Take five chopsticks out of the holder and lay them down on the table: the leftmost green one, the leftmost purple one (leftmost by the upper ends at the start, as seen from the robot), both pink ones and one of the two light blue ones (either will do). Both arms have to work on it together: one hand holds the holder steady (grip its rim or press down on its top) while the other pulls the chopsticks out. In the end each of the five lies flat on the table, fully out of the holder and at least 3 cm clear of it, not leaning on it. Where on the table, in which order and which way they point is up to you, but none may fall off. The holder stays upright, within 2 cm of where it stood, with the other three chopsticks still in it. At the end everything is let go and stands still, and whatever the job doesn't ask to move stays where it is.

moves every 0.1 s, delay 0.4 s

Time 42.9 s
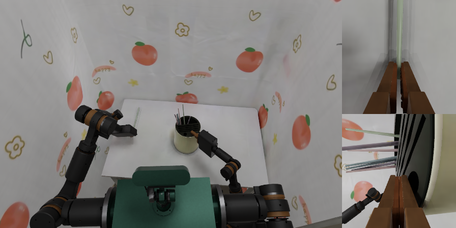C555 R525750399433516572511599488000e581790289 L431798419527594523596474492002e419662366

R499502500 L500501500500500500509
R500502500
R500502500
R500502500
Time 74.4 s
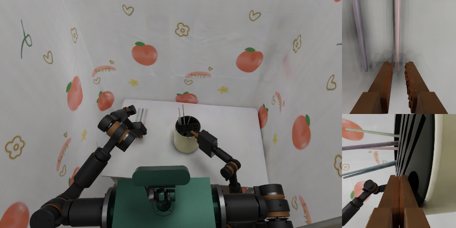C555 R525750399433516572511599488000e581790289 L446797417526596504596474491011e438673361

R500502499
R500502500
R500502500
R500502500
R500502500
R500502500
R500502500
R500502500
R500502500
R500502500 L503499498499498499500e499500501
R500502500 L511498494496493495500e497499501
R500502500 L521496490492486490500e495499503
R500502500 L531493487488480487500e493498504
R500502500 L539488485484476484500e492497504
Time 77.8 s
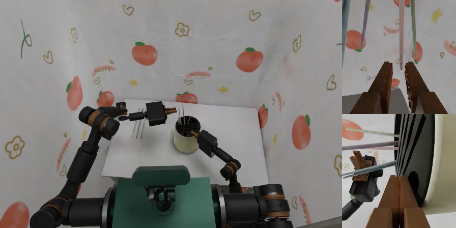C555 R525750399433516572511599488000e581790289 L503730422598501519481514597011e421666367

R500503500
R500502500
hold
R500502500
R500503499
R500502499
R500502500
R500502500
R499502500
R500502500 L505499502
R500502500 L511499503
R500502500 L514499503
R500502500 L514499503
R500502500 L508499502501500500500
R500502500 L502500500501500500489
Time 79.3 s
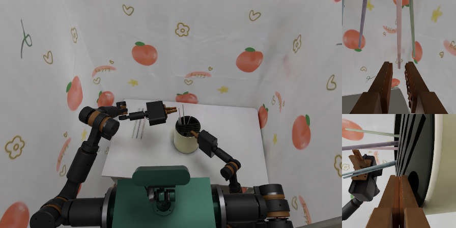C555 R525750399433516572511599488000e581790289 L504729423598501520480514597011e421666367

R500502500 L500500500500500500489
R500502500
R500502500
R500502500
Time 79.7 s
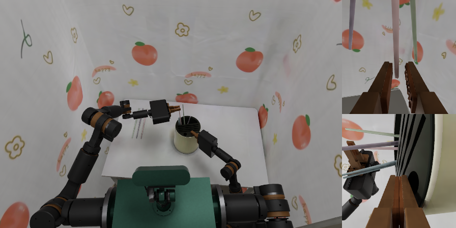C555 R525750399433516572511599488000e581790289 L508729425598501520480514597007e423667367

R500503500 L499494500
R500502500 L499488501
R500502500 L499485502
R500502500 L499486502
R499502500 L499485502
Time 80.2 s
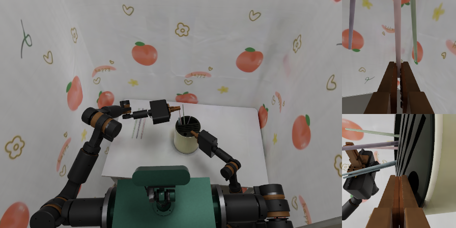C555 R525750399433516572511599488000e581790289 L509729425598501520480514597002e423667366

R499502500 L498485502
R500502500 L498486502
R500502500 L499492501
R500502500 L500492501
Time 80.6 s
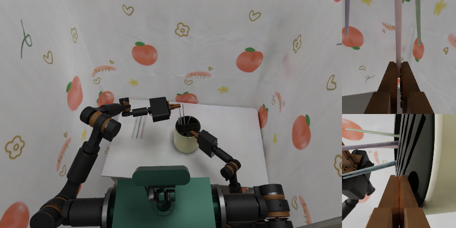C555 R525750399433516572511599488000e581790289 L509723425598500520481513597002e423663365

R500502500 L499488501
R500502499 L498485502
R500502500 L498485502
R500503500 L499486502
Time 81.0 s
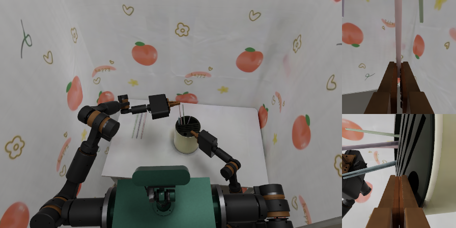C555 R525750399433516572511599488000e581790289 L508718426598500520481513597002e423660363

R500502500 L499486502
L499486502
R500502500 L499491501
R500502500 L499491501
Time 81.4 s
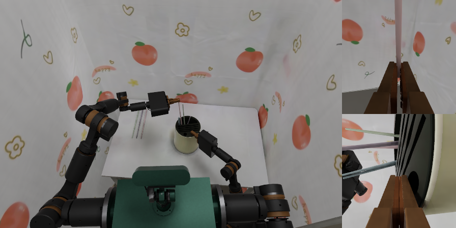C555 R525750399433516572511599488000e581790289 L507713426598500520481513597002e423657362

R500502500 L499488501
R500503500 L499486502
R500502500 L498485502
R500502500 L498485502
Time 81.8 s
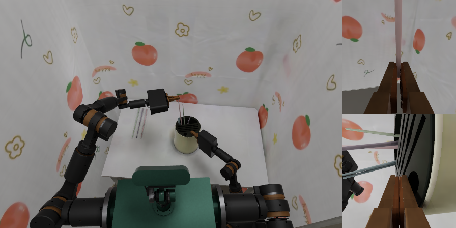C555 R525750399433516572511599488000e581790289 L507708427598501520481513597002e422654360

R500502500 L499485502
R500502500 L499486501
R500502500 L499492501
R499502500 L499492501
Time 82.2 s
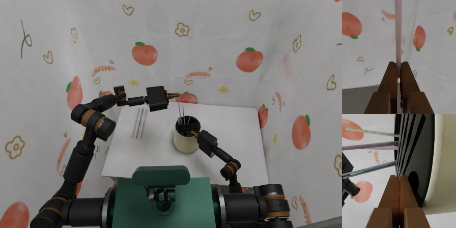C555 R525750399433516572511599488000e581790289 L506703427598501520481514597002e422651358

R500502499 L499488501
R500502499 L499486502
R500502500 L498485502
R500502500 L498485502
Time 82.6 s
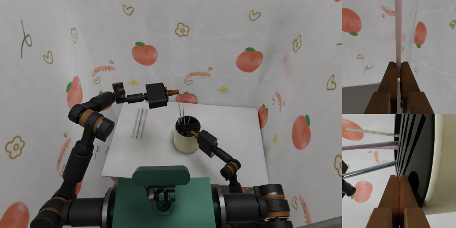C555 R525750399433516572511599488000e581790289 L506698428598501519481514597002e421648356

R500502500 L499486502
R500502500 L499486502
R500502500 L499492501
R500502500 L499497500
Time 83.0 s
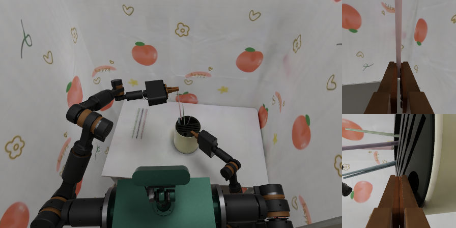C555 R525750399433516572511599488000e581790289 L506692428598500519481514597002e421646355

R500502500
R499502500
R500502500
R500502500
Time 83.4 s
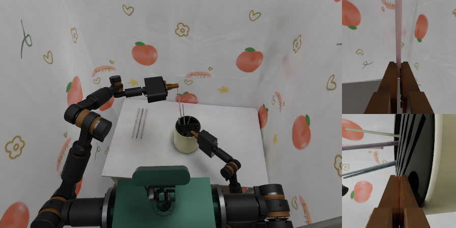C555 R525750399433516572511599488000e581790289 L505688429598500519481514597002e421644353

R500502500
R500502500
R500502500
R500503500
R500502500
hold
R500502500
R500502500
R500502500 L500505500501500501499e501501500
R500502500 L500516499504500505499e502503501
R500502500 L499531497508501510499e504505502
R500503500 L497545496512503514499e506508504
R500502500 L495559495515505518499e508512506
L491569493517507522499e509513506
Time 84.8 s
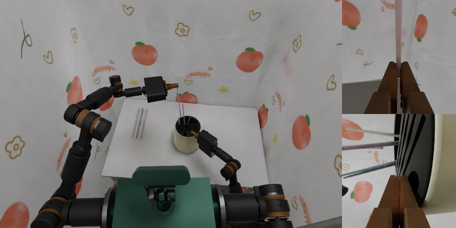C555 R525750399433516572511599488000e581790289 L505689429598502519480512597002e421645353

R500502500 L486575491520510524499e510515506
R500502500 L480578489521514525499e511516506
R500502500 L473582489522516526499e512518506
R500503500 L468579489523519526499e512518505
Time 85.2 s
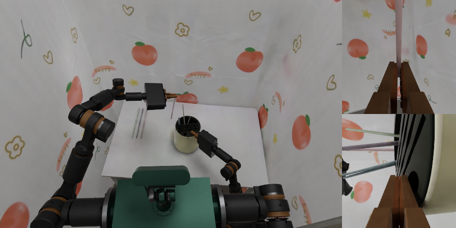C555 R525750399433516572511599488000e581790289 L503710427596522516486488598002e423648355

R500502500 L464575488523523526499e512518505
R500502500 L461572489522526525499e512519504
R500502500 L458566491521527524499e512519504
R500502499 L457559492519528523499e512518503
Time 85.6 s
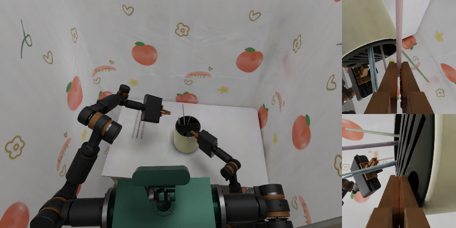C555 R525750399433516572511599488000e581790289 L493744423583554509519457588002e428655358

R500502499 L459550493516529521499e511517502
R500502500 L463542495514529518499e510517502
R500503500 L467534497512526516499e509514501
R500502500 L472527499509523513499e508512500
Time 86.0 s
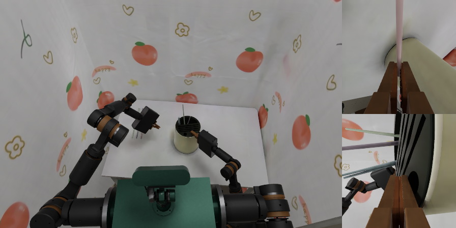C555 R525750399433516572511599488000e581790289 L475774418559581503567449554002e433663360

L478521499507519511499e506511500
R500502500 L484516499505513508499e504507500
R499502500 L491508500503508504499e502504500
R500502500 L497503500501503501499e501502500
